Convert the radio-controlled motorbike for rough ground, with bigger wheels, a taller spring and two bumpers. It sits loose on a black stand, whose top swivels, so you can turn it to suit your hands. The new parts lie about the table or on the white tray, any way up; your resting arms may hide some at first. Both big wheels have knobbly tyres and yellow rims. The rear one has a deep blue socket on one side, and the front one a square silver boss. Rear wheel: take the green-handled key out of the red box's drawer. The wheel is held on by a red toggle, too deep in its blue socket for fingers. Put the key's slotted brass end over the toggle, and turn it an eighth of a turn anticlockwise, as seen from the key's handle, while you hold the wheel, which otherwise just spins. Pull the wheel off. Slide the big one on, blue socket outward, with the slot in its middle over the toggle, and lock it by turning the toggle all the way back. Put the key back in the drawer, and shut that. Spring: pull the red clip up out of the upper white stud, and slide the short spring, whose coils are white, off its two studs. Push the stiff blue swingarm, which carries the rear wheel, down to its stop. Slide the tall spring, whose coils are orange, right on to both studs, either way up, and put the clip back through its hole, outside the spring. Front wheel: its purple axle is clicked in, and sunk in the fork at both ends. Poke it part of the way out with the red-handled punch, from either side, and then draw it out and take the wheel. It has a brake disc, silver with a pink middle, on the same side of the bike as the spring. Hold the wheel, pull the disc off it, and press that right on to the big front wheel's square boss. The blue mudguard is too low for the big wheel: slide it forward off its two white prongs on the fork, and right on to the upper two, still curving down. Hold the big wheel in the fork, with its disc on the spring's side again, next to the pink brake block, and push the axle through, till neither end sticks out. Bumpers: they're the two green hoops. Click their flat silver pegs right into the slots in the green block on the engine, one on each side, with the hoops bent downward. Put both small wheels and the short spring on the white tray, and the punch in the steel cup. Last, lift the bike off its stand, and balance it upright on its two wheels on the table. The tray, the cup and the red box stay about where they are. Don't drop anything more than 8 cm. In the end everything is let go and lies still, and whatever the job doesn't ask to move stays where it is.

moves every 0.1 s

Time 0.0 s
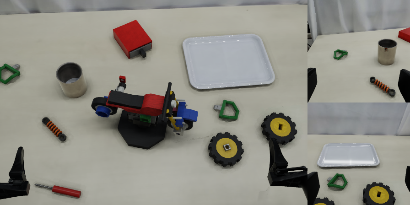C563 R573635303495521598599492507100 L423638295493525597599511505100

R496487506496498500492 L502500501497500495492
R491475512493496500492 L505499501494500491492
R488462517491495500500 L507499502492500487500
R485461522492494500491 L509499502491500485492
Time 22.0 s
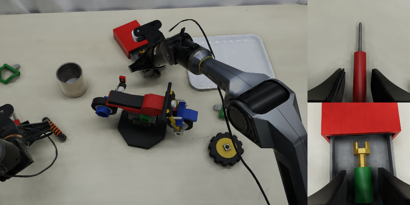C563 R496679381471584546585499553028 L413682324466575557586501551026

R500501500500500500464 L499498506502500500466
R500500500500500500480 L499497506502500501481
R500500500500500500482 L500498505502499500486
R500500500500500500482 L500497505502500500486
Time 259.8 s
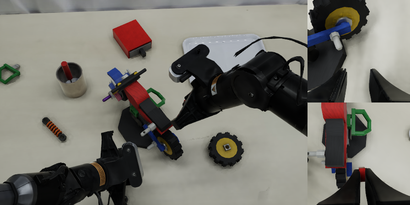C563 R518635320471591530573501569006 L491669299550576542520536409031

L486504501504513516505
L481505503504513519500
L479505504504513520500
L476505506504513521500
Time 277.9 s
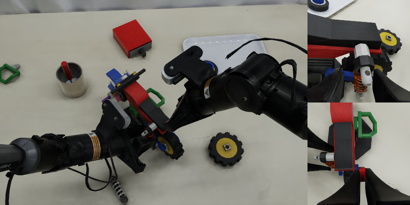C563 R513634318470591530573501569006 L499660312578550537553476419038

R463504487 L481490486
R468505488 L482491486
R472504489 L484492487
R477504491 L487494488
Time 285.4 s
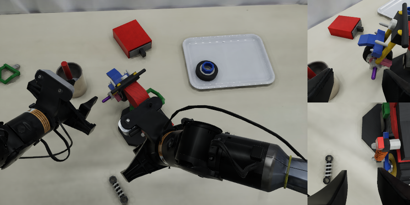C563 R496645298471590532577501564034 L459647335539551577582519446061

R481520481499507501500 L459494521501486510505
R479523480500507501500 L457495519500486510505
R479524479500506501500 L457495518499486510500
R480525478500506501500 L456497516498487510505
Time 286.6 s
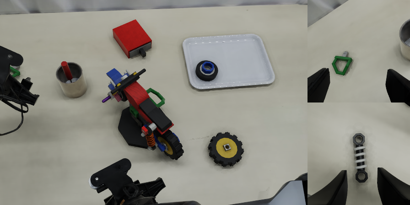C563 R483672281478591536585500553034 L416647345490569572587540473070

R495509504 L477514502488497499500
R496503503 L476518506486499496500
R497500503 L470523510482500494500
R498497503 L477520508485501494500
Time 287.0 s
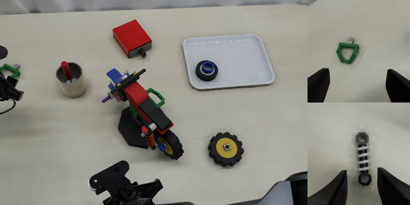C563 R482675281478591536585500553034 L406652346491579561589534469070

R499496503 L482522511487504490500
R499496503 L482525516488506487500
R499496503 L487521515491506488500
R499496503 L487521518494507486500
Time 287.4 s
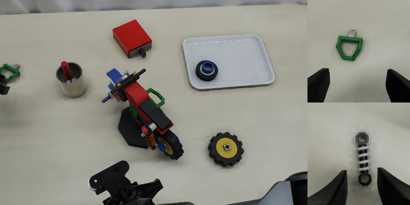C563 R482675281478591536585500553034 L399658351503585553591520463070

R499496503 L487522521497509483500
R499496503 L489520521499509485500
R499497503 L491519520501508486500
R499497502 L494517518502507487500
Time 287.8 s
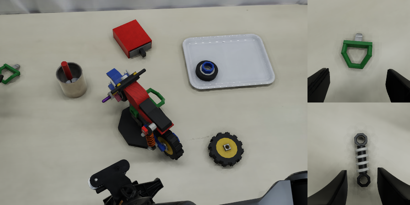C563 R483675281478591536585500553034 L392665358517583552590509456070

R498497501 L496515517503507488500
R498497500 L499512513502506490500
R498497501 L503511510501504493500
R498497501 L506510509501502495500
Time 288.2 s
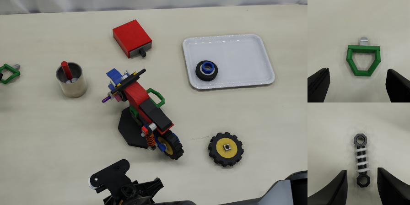C563 R483675282478591536585500553034 L390669361525581553588504453070

R498497500 L508509508500501496500
R498497500 L509508508500501496500
R498497500 L508508508500501497500
R498497500 L508508508501501497500
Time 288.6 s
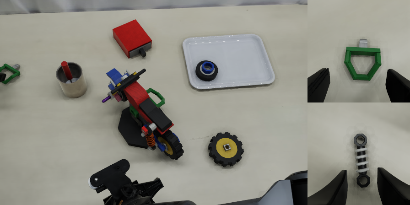C563 R483675282478591536585500553034 L391672363527580553588502453070

R498497500 L507508509
R498497500 L507506508
R498497500 L506504506
R498497500 L505502504
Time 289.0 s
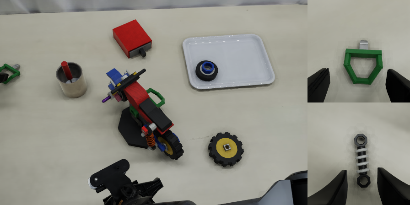C563 R482675282478590536585500553034 L391673364527580554588502452070

R498497500 L505501504
R498498500 L505501504
L505501504
L505501503
L505501503
L505501502
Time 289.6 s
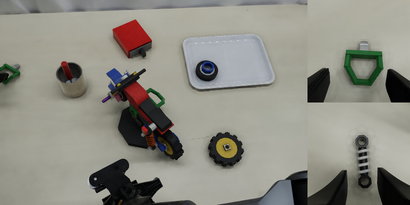C563 R482674282477590536585500553034 L391674364528580554588502452070

L505501502
L504501502
L504501502
L504501502
L504501502
L504500502
L504500501
L503500500
L503500500
L503500500
L503500500
L503500500
L503500500
L502500499
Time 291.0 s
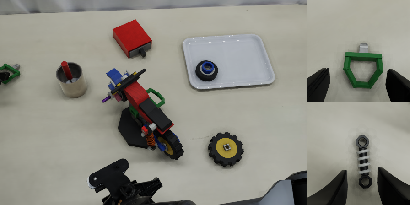C563 R482674282477590536585501553034 L392674365528579554588501452070

L502500499
hold
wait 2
R499507505 L505503501499502500500
R497515509 L509507503
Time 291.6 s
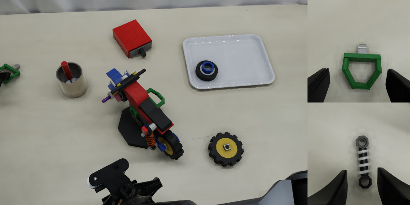C563 R482674282477590536585501553034 L393674365529579554587501452070

R497520512500499500500 L511510506
R497522512 L509511508
R497519510500498500500 L505510509
R499514507 L500506507
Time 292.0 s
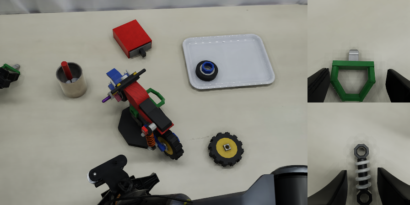C563 R480679286476590536584501554034 L397678367531580552586499450070

R500511504 L498505507
R501510503 L498505507
R501511503 L499506507
R501511503 L499506506
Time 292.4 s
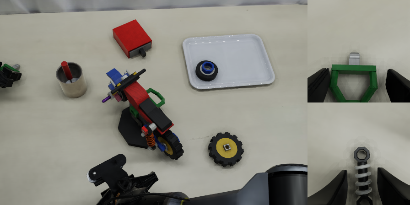C563 R480681286475590536584501554034 L397679369531580552587499450070

R501509502500500499466 L499507505
R501507501500500499466 L497508504
R502506501500500499481 L497506503
R502505501500500499483 L496503503501500501460
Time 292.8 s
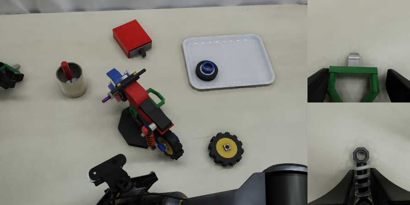C563 R480681287476590537584501554018 L398682369531580552587499450064

R502505501499500499483 L496501502501500501460
R502505501499500499483 L497500502501500501460
R502506500 L497500501501499501460
R501505500 L497500500501499501460
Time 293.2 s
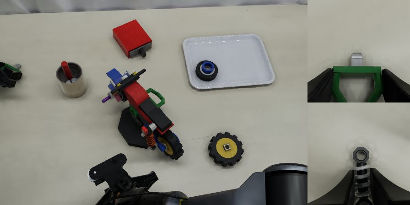C563 R480682287476590537584501554018 L398682370531579553586500450058

R501505500 L497500500
R501505500 L497501500
R501505500 L497501499
R501505500 L496501499
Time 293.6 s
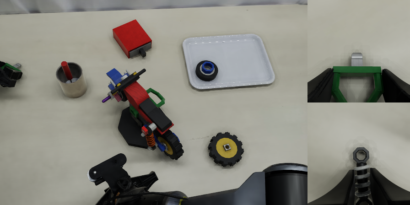C563 R480682287476590536584501554018 L398681370531579553586500449058

R501505500 L496501499
R502505500 L497501499
R502505500 L496501499
R502505499 L496501499
R502505499 L496501499
R502505499 L496501499
R502505499 L496501499
R502505499 L497501499
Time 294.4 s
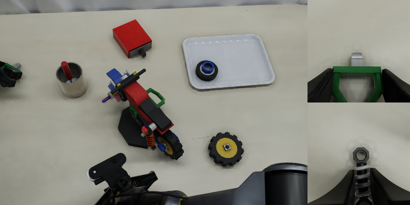C563 R479682287475590536584502554018 L398682370531579553586500450058

R502505499 L498501499
R502504499
R502504499
R502504500
R502504499
R502504499
R502504499
R502504499500500499514
R502504499500499499510
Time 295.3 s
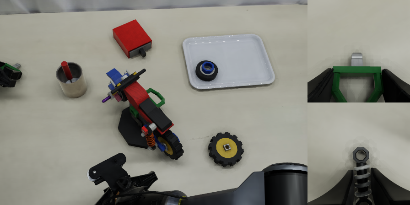C563 R480682287476590536584501554024 L397682370530579553587500450058

R502504499500499499507
R501498500
R501496501
R501496501
R501497501
R501498501
R501498501
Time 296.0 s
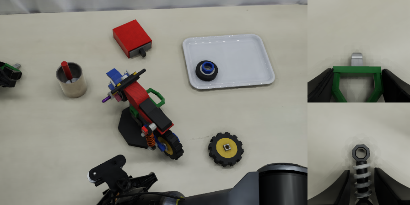C563 R480684287476590536584501554027 L397682370530579553587500450058

R501498501
R502498501
R502498501
R502498501
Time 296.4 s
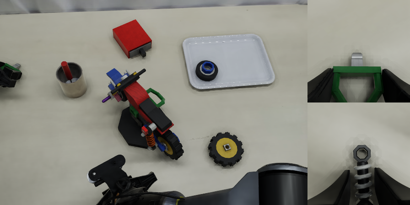C563 R479684287476590536584501555027 L397682370530579553587500450058

R502498501
R502498501
R502498501
R502498501
R502498501
R502498501
R502498501
R502498501
R502498501500501500473
R501498500500501500473
R500499500500501500483
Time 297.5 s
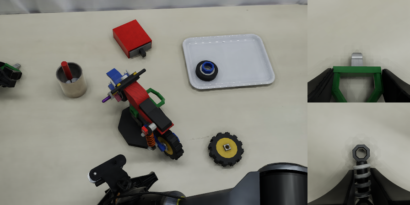C563 R480684287476590536584501555018 L397682370530579553587500450058

R499499500500500500483
R499498500500500500483
R499498499
R499498499
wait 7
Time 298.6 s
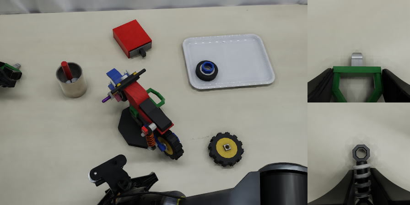C563 R480684287476590535584501554018 L397682370530579553587500450058

hold
hold
hold
R498499501
R498483501 L500484499
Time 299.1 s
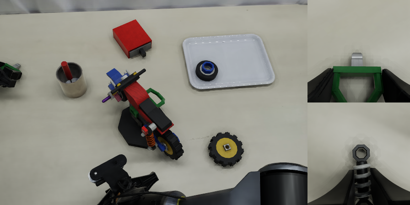C563 R480683287477590536584500554018 L397682370530579553587501450058

R498466500500500502490 L501468498
R496451498501499506490 L507457490498497504490
R494444496501499509490 L514451482497495507490
R494439496502499513490 L521453471498493512490
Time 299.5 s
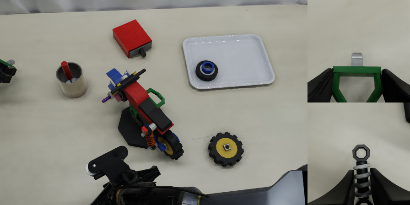C563 R480668287471588536584506554018 L399670365523583551588505452057

R495435496503498516490 L525457464500491516490
R498440498503499516490 L522465466504491516490
R502449501503500514490 L518469472507491514490
R506458503502501511490 L515473476508492512490
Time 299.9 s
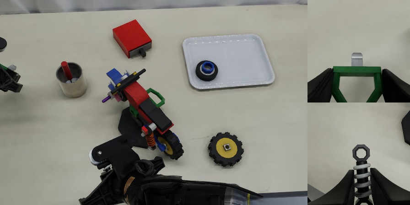C563 R478647287455580539582520554018 L407659353504585553588522459057

R506476502501501506490 L509480487507494507490
R507476506501502506490 L512482490509496505490
R510473511502503507490 L516481489511498505490
R513466516502504509490 L521479486513498505490
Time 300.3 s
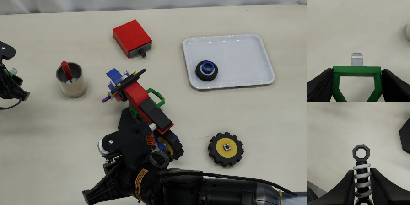C563 R480636289449575541581526553018 L412655347495580559587532463057

R510476513502503507490 L515483492511498503490
R511479516501505506490 L518485494511500501490
R514479521501507506490 L525486494513502499490
R517475526502508506490 L532486492514504498490
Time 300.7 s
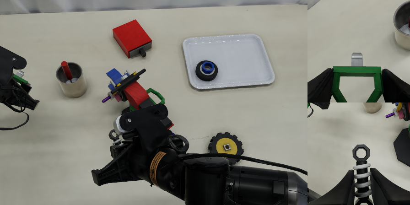C563 R484628295446571546582532548018 L419652343494574567585539465057

R512481519502506505490 L523487496511503498490
R512483522502507504490 L526489497510505496490
R514481528502509504490 L532491495510507494490
R518478534502511505490 L540493492511509492490
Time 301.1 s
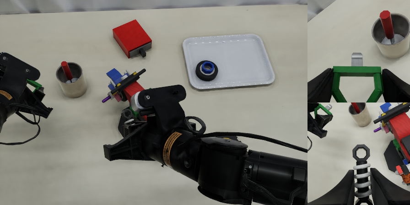C563 R489623303448568552585535540018 L428651340500567574584540464057

R513483525502507504490 L529493496508507493490
R514486526502508503490 L531494495506508491490
R516488530501509502490 L535496493505509490490
R520486536501511503490 L541498489505511488490
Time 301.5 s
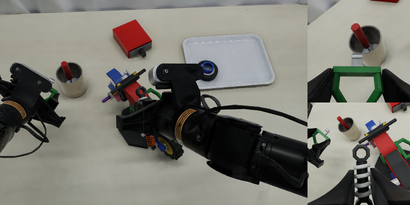C563 R495619313452566558588537531018 L438652337512563577582537457057

R514489526501508502490 L531497493504508491490
R515492526501508501490 L530497492502508491490
R518494530501510501490 L533499489501509490490
R523494537501512500490 L538502485500511489490
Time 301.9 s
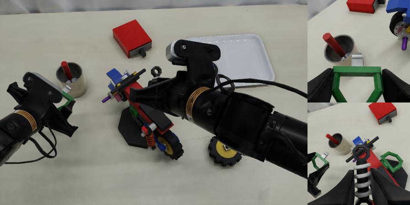C563 R501616322458565563590538521018 L448653333525560576580530449057

R516497527501508500490 L529500490500508492490
R516500527500508499490 L528502489499507491490
R519502529500509499490 L529505486497508491490
R524502535499512499490 L534509482495510490490
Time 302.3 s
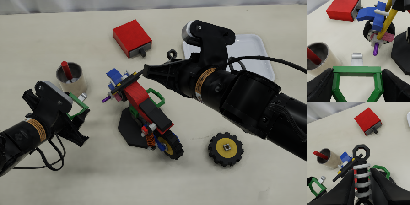C563 R508615331466565567592537510018 L457654328537559572577523441057

R517502526500508499490 L525507487496508492490
R519503526499508499490 L525507486495508492490
R522504528499509498490 L526508483493508492490
R527505533499511498490 L530510478492510491490
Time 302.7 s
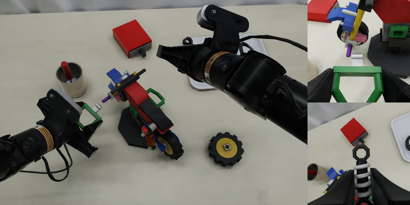C563 R516616340475567570593536500018 L465657323549559564572514432057

R519505525499508499490 L523507484494507493490
R520507525499508499490 L521506487494506494490
R523508527498509498490 L521506489494505494490
R528510531498510498490 L523507487493506493490
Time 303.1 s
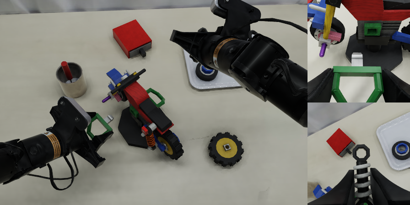C563 R524618348484569571593534489018 L472660318557560556567506426057

R520508523498507498490 L518505491494504495490
R521510522498507498490 L517502500496502496490
R524512524497508498490 L518500508498501497490
R530515528496510498490 L521498514
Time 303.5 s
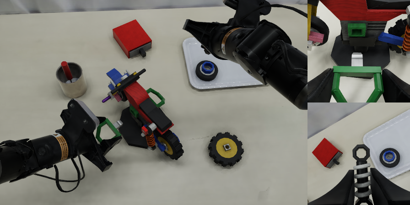C563 R532621356492571570593531479018 L477661317561561551564501423057

R522512521497507498490 L516497513
R521515520497507498490 L509498510
R523518521496507498490 L503499507
R529522525496509498490 L502499505
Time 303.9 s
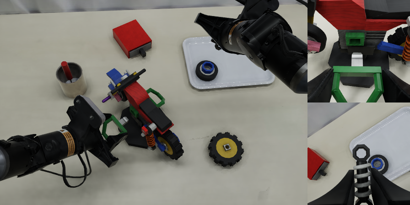C563 R540626362500574567591528469018 L480661318562560551564500423057

R522517519497506498490 L502499505
R521519518496506498490 L502499505
R522522519495506498490 L502499505
R526528521494507498490 L502499505
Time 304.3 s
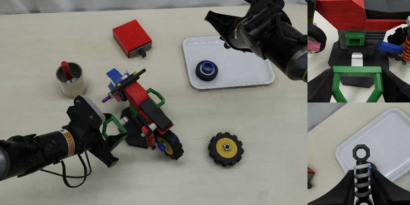C563 R547633367507578562589524460018 L480661318562560551564500423057

R520522515496505498490 L502499505
R518524513495505498490 L502499505
R519527514495505498490 L502499505
R523533517494506498490 L502499505
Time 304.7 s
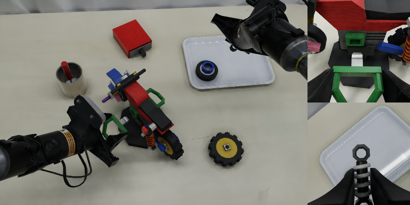C563 R554641371513581557587519453018 L480661319561560551564500424057

R518526513495504499490 L501499505
R516528511495504499490 L501499503
R515531511494504498490 L500500502
R518538511493504498490
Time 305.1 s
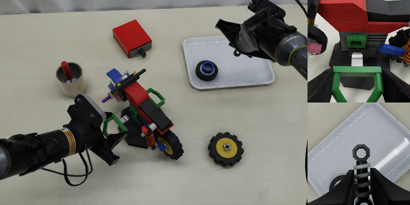C563 R559651374517585550584513448018 L480661319561560552565500424057

R514529508494503498490
R513530506494503499490
R512533506494503499490
R513540506493503498490
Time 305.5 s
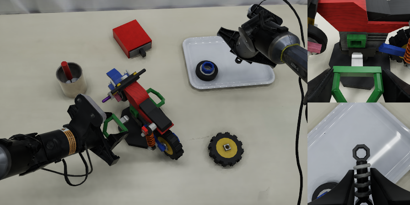C563 R563662375521588542583507444018 L480661319561560552565500424057

R511532505494502499490
R509529504495502499490
R507525504497501499490
R506525503497501499490
